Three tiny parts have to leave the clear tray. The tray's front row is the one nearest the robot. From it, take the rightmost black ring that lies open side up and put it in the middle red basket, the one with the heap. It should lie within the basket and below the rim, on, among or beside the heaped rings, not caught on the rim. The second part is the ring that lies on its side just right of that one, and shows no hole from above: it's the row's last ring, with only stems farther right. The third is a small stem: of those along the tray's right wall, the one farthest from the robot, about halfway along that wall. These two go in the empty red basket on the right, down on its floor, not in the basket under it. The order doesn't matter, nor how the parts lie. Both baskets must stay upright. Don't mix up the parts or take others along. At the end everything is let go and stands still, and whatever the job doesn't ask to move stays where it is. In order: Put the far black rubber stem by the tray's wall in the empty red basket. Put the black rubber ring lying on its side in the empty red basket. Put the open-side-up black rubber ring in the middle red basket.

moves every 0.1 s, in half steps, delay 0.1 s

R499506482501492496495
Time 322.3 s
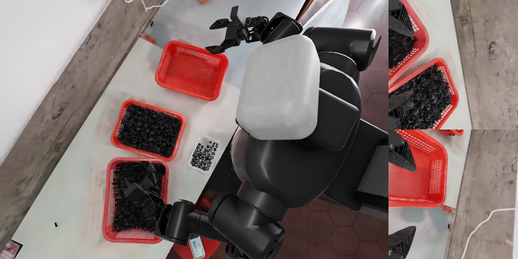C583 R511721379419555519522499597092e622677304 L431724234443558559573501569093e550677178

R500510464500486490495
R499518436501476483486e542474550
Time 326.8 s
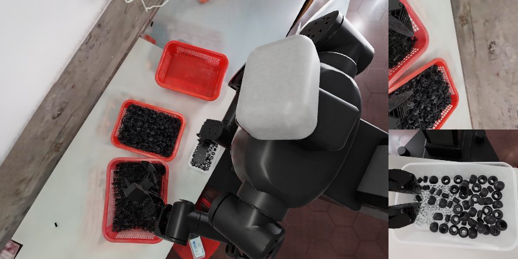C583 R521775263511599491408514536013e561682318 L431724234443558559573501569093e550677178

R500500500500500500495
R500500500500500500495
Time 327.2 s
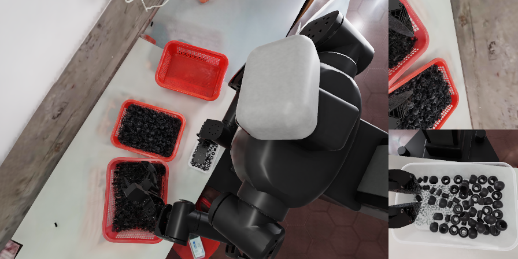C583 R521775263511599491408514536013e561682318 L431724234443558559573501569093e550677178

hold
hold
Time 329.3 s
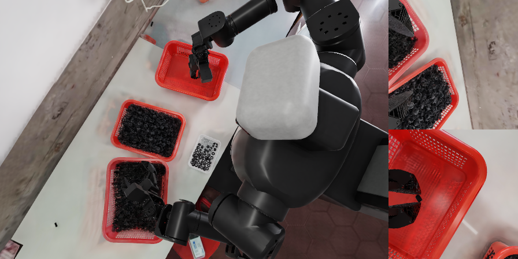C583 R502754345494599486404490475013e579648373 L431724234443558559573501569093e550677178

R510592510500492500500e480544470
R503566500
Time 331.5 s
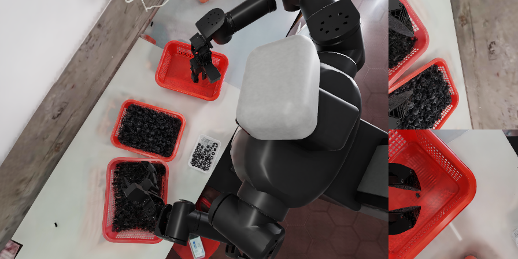C583 R507747337501599484413493451026e579647374 L431724234443558559573501569093e550677178

R522490370494470495494e474542472
R526504368495470494495e468552463
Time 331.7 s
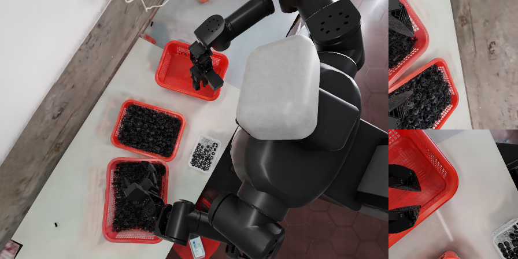C583 R509744325505598483419494442023e576649372 L431724234443558559573501569093e550677178

R524512367494472495500
R523514369495472496500
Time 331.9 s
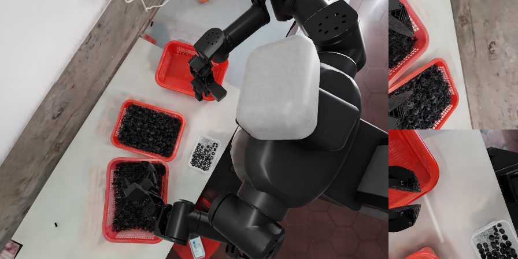C583 R512745312509598482425495434020e573654369 L431724234443558559573501569093e550677178

R526522371498472496500
R528524370497472498500
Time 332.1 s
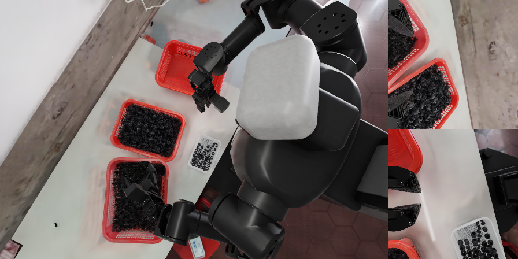C583 R514747299512598482432495427019e568659364 L431724234443558559573501569093e550677178

R528528372497472498500
R526530376497472498500
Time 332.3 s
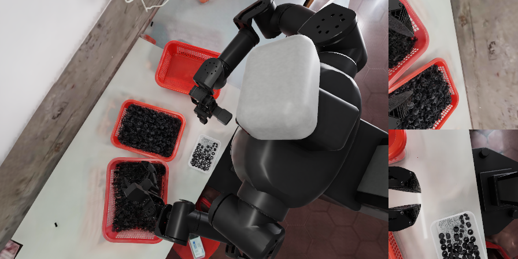C583 R517749286515597483440495420019e563663358 L431724234443558559573501569093e550677178

R526532378497474498500e461546417
R525532386498476496500e465542412
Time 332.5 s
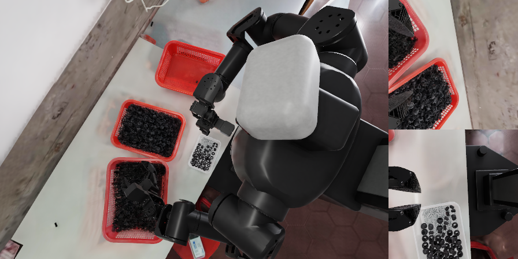C583 R519752274517597484448495415019e558668350 L431724234443558559573501569093e550677178

R524538407498482499500
R518544431500486503500
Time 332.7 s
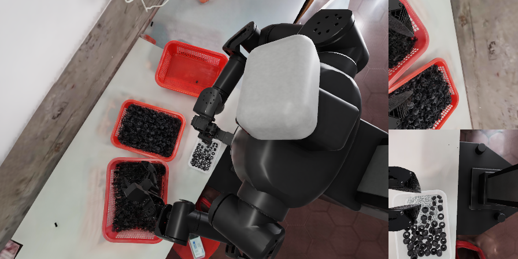C583 R521756263519597484455494411019e555672342 L431724234443558559573501569093e550677178

R517542462502492501500
R512534479
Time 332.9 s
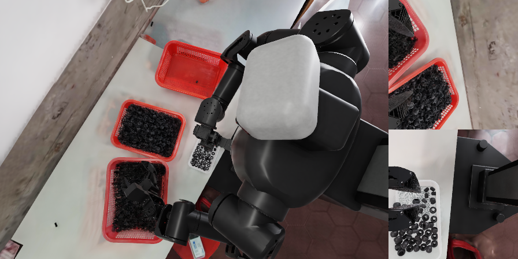C583 R523760257519597485459494409019e554674337 L431724234443558559573501569093e550677178

R504520495
R502506497
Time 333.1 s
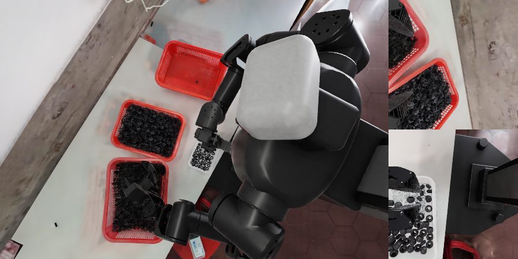C583 R524763256519597486460495409019e554674335 L431724234443558559573501569093e550677178

hold
hold
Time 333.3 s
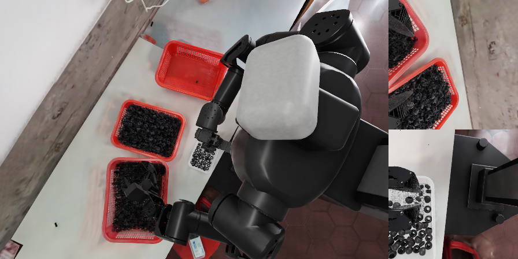C583 R524764256519597486460495409019e554675335 L431724234443558559573501569093e550677178

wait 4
R502516497
R505532494
R509540495
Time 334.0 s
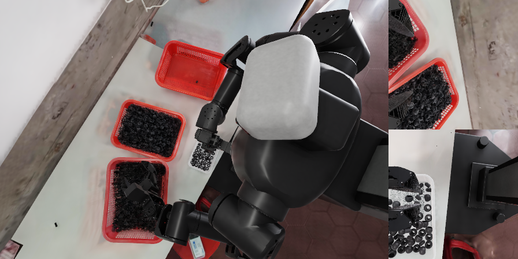C583 R524766255519597486459494409019e554675334 L431724234443558559573501569093e550677178

R509542495
R510534497
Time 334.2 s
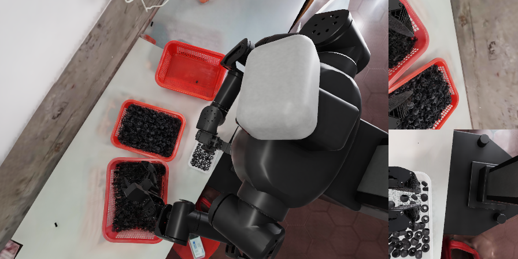C583 R525770254519597485459494409019e554676332 L431724234443558559573501569093e550677178

R508526499
R504516498
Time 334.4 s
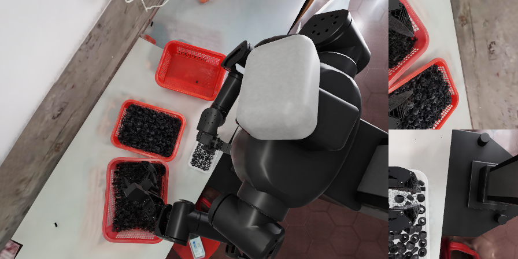C583 R526773254519597486459494409019e554676331 L431724234443558559573501569093e550677178

R503510500
R501506498e511506493
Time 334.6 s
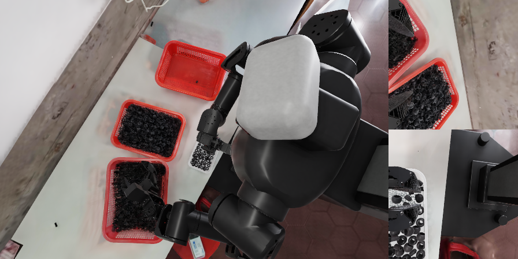C583 R526775254519597486459495409019e554676330 L431724234443558559573501569093e550677178

Re511506493
R501500498500502500495
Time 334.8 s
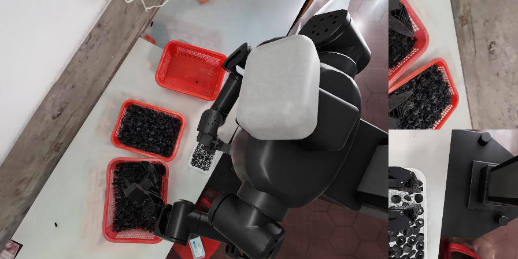C583 R526775254519597486460495409019e554677329 L431724234443558559573501569093e550677178

R502500501502500501495
R502500501500500500494
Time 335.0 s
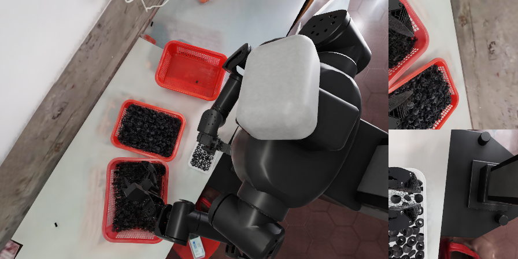C583 R526775254518597486460495409017e555677329 L431724234443558559573501569093e550677178

R502500501500500500494
R499500502500500500495
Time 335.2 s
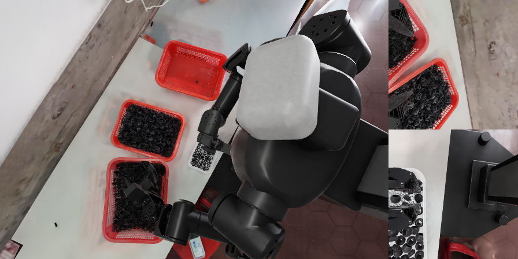C583 R526775253518597486460495409017e555677329 L431724234443558559573501569093e550677178

R499500502500500500507
hold
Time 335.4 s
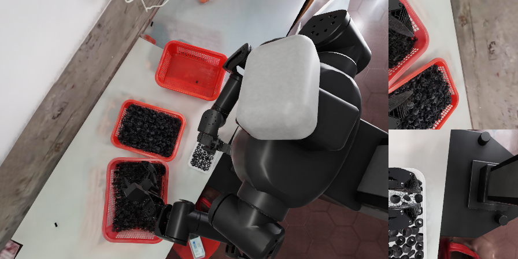C583 R526775253519597486460495409017e555677329 L431724234443558559573501569093e550677178

hold
hold
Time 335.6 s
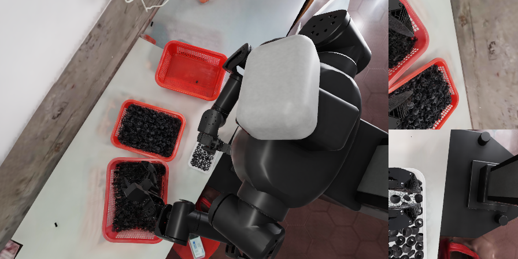C583 R526775253519597486460495409017e555677329 L431724234443558559573501569093e550677178

hold
R495478504
R492456507500500497500
R481422518496500495500
